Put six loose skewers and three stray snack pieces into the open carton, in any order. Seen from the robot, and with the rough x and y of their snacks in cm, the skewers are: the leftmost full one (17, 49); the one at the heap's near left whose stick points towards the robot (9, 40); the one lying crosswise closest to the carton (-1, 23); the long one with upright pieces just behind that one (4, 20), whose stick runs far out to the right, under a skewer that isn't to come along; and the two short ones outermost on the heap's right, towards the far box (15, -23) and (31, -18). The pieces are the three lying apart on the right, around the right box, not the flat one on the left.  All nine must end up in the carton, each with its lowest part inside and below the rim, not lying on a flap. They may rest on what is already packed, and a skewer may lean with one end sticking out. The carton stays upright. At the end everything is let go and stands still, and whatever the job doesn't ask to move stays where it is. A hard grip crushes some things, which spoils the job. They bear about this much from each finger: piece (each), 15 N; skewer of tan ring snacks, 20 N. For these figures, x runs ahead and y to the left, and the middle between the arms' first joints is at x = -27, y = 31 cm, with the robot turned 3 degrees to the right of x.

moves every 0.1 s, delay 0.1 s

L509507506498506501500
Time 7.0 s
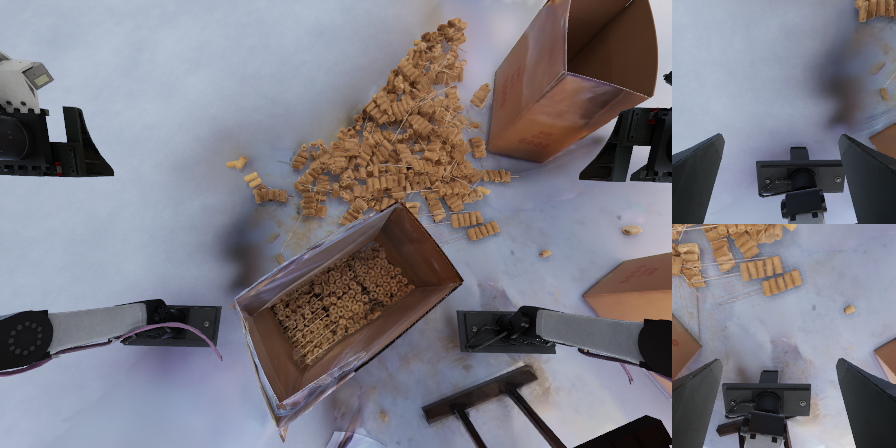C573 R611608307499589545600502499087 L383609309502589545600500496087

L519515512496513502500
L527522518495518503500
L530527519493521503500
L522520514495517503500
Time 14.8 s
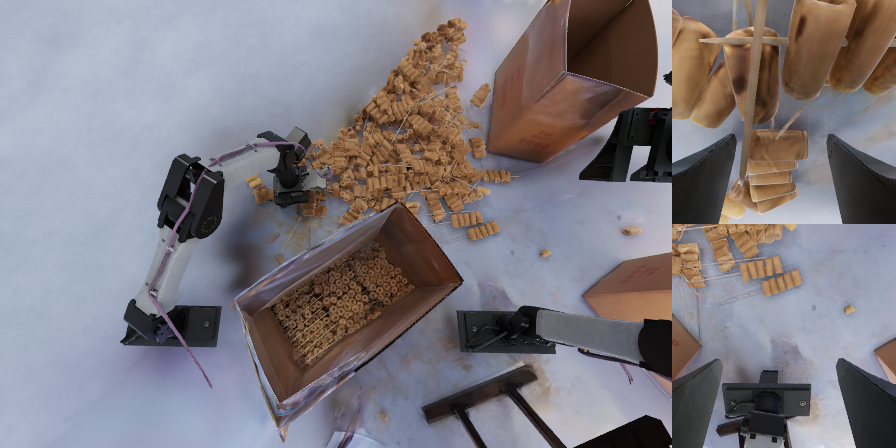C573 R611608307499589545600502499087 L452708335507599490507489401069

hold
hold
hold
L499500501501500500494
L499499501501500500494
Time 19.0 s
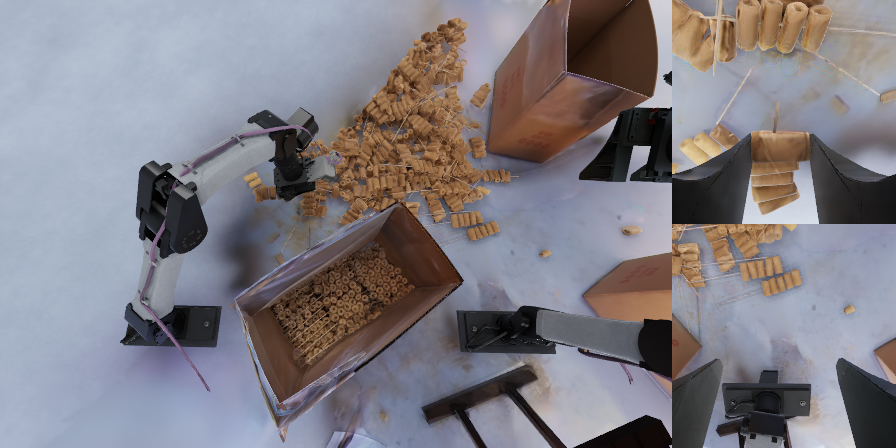C573 R611608307499589545600502499087 L460682327513599490514488402041

hold
hold
L502489494500498500500
L505476488500497499500
L508458479500495497500
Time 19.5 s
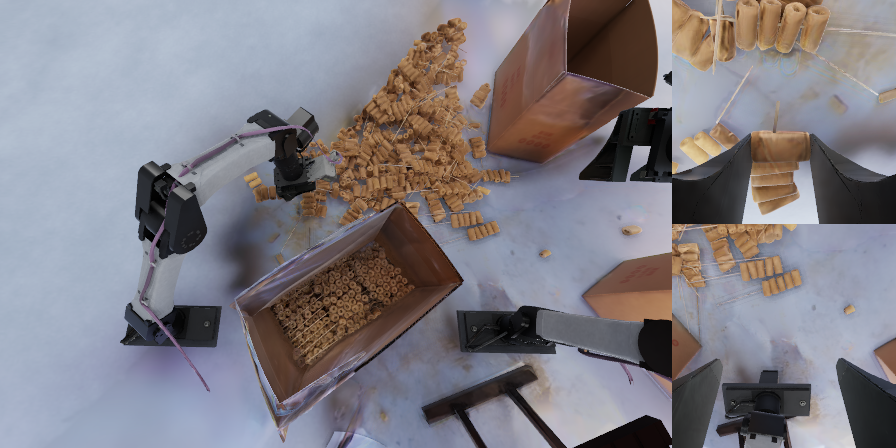C573 R611608307499589545600502499087 L461680326513599490514488402041

L511446474501494495500
L512440469501492493500
L512440465500491493500
L510444462498491494500
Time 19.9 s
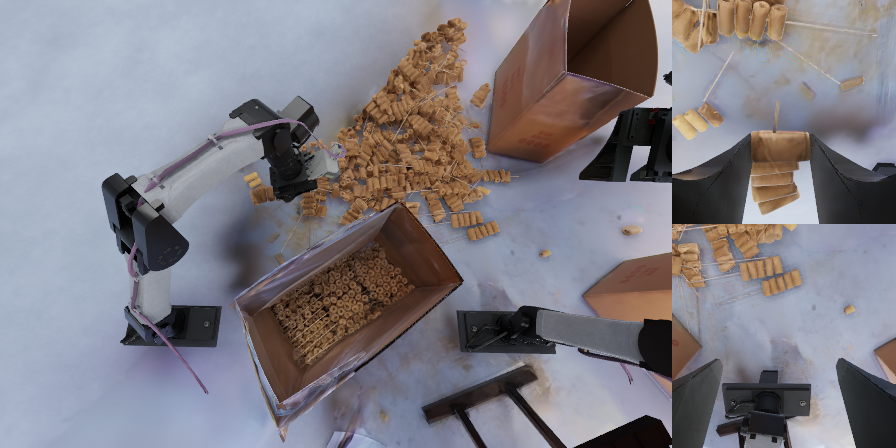C573 R611608307499589545600502499087 L464661318519598493518490402041

L510446461498490494500
L511447462499490493500
L510445461500490492500
L510445460500489491500
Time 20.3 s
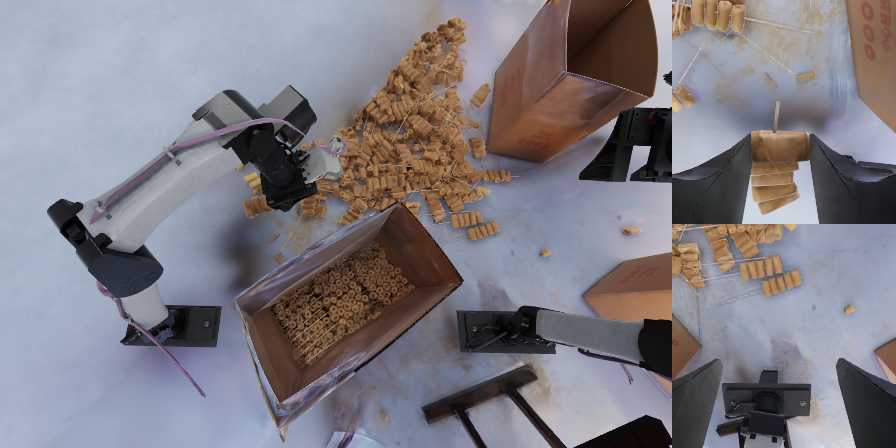C573 R611608307499589545600502499087 L467641305526597495524489404041

L509446458499489491500
L509449455499489491500
L510453453499489492500
L513459449498488492500
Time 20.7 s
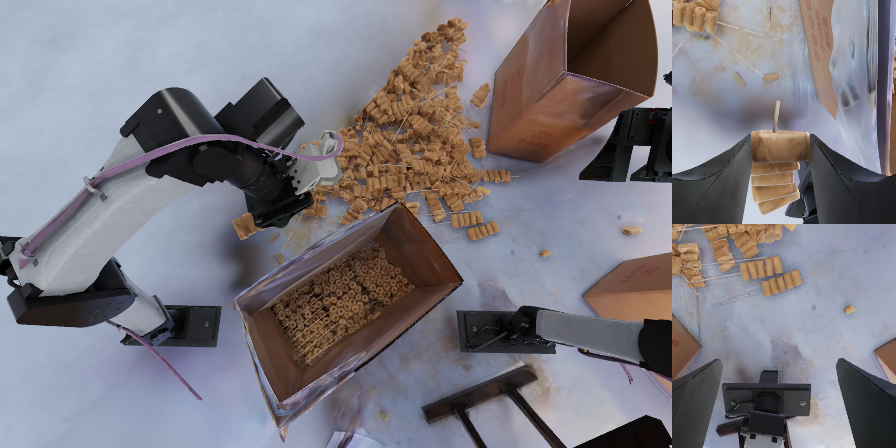C573 R611608307499589545600502499087 L470621290536593499530488405041

L516465448498487493500
L517480454497488497500
L518494462497488500500
L518503468497488503500
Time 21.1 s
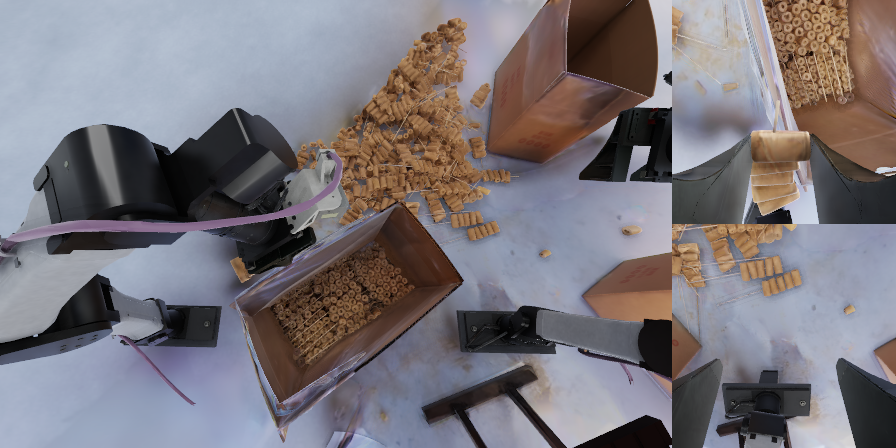C573 R611608307499589545600502499087 L476608270546589500533483407041

L514507481499489504500
L518514485500490504500
L521524485500490506500
L525532480500491507500
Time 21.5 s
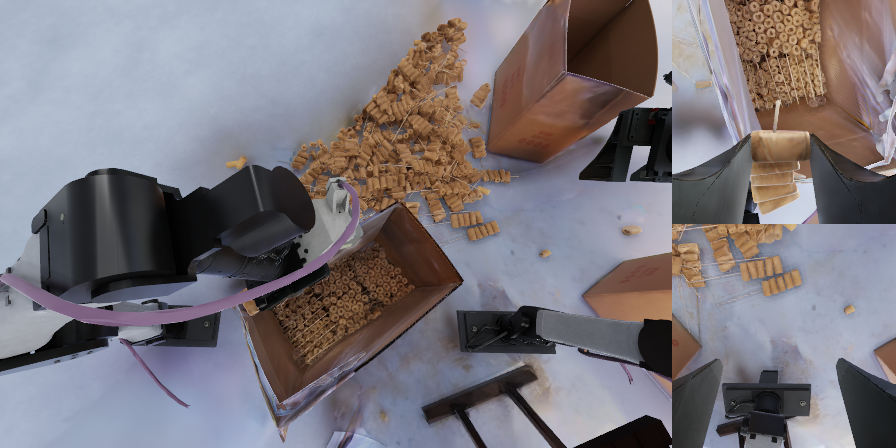C573 R611608307499589545600502499087 L481607260547588501538480410041

L518533487499492509500
L516541494500493511500
L516550498501493512500
L518561495502494514500
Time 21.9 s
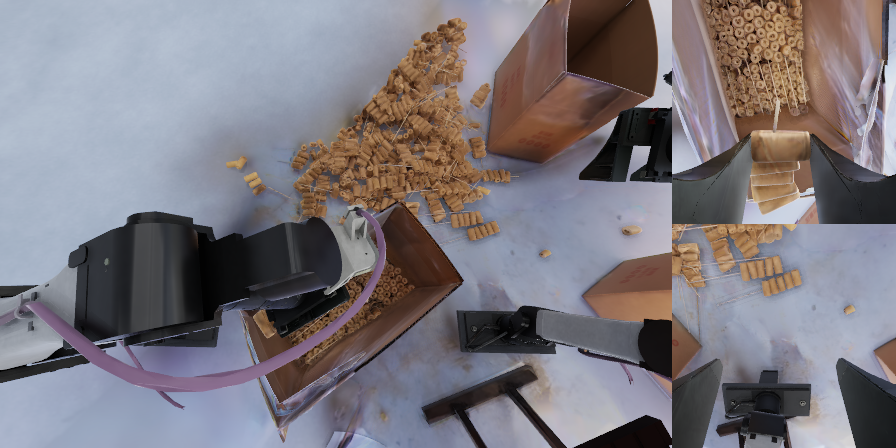C573 R611608307499589545600502499087 L487611253546589501542479412041

L513553497502495513500
L510554501502496513500
L508557503503496513500
L508564502503496514500
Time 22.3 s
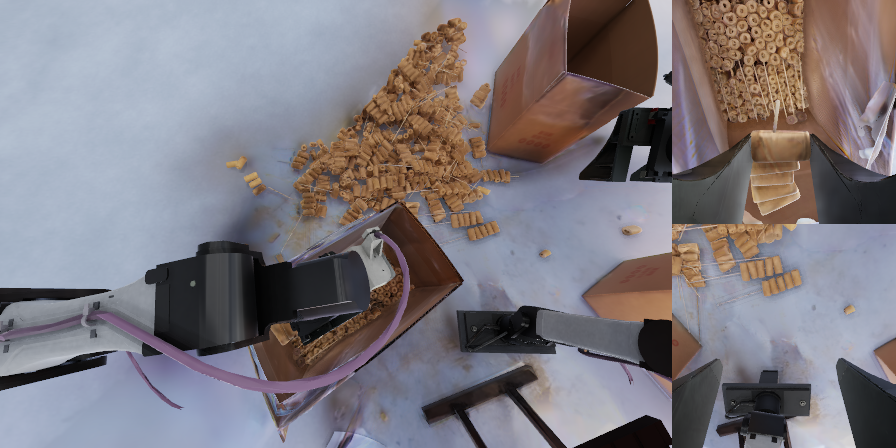C573 R611608307499589545600502499087 L491622250541591502545482413041

L505557502503497513500
L502558504503497513500
L501560505503497512500
L499565504503498513500
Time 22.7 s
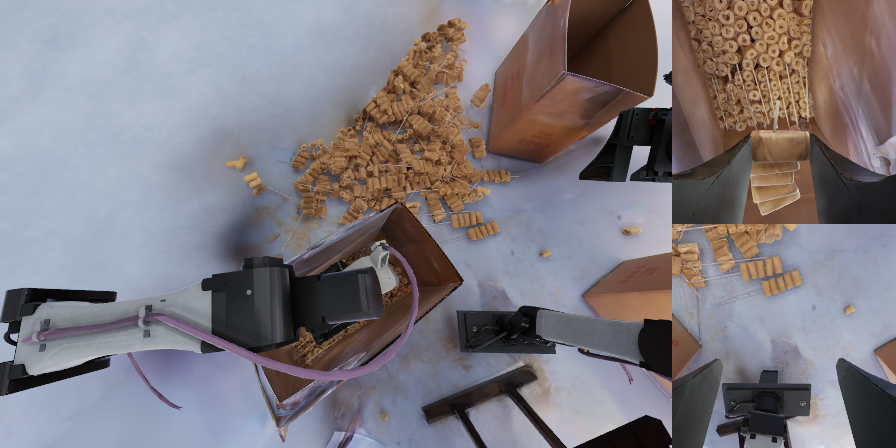C573 R611608307499589545600502499087 L493634249536593503547485413041

L497557504503498513500
L495559504503498513500
L494561505503498512500
L492567505503498514500
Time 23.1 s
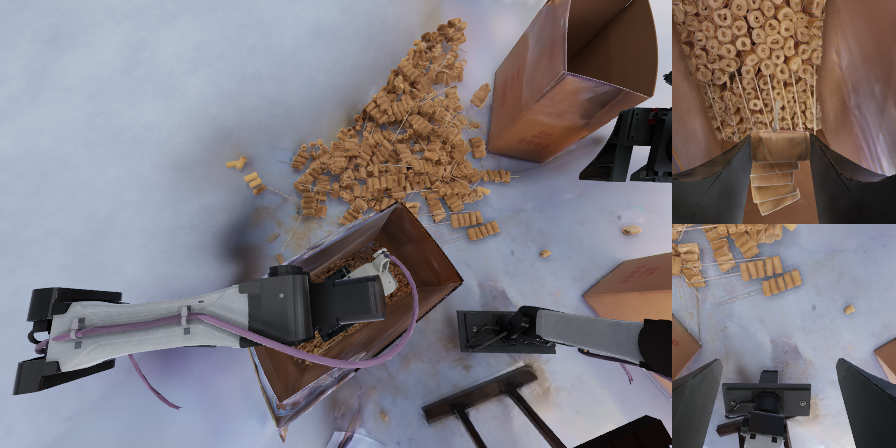C573 R611608307499589545600502499087 L494646248532595504548487413041

L490559505503498514500
L488558505504498513500
L487557506504498511500
L485558506504499512500
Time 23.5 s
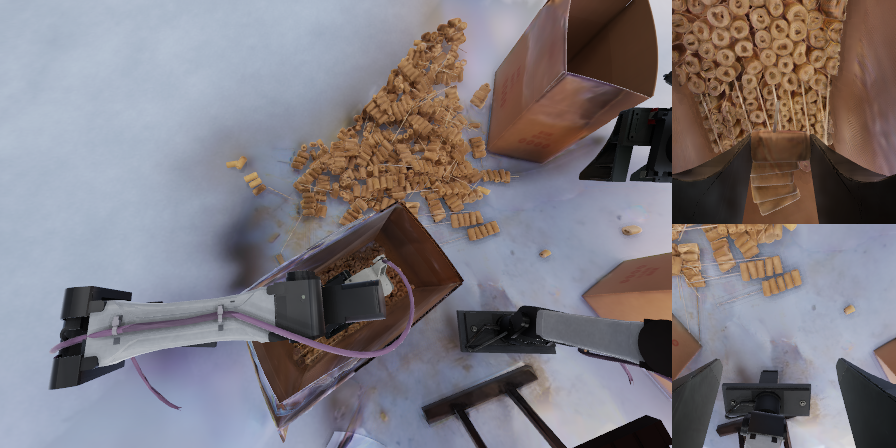C573 R611608307499589545600502499087 L493658248527596504549490413041

L484556505503499513500
L484550505503499512500
L485544505503499510500
L485539506503499510500
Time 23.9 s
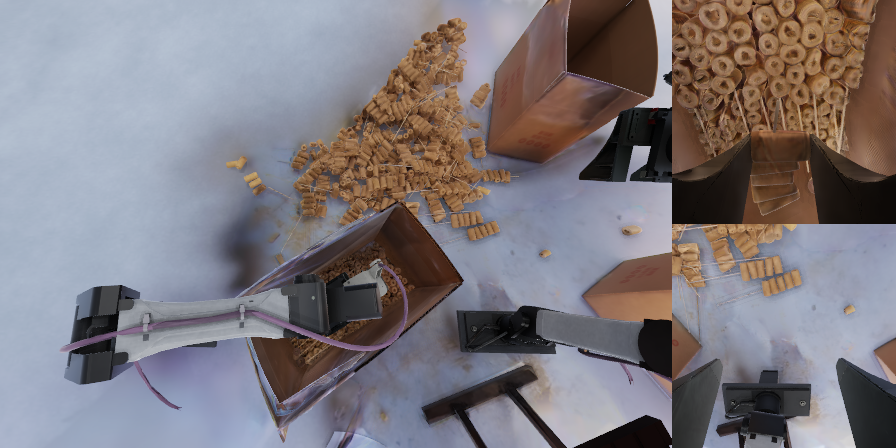C573 R611608307499589545600502499087 L492668248523597505549493413041

L485536506503499510500
L486535505503499509500
L486535505503499509500
L485534506503499510500
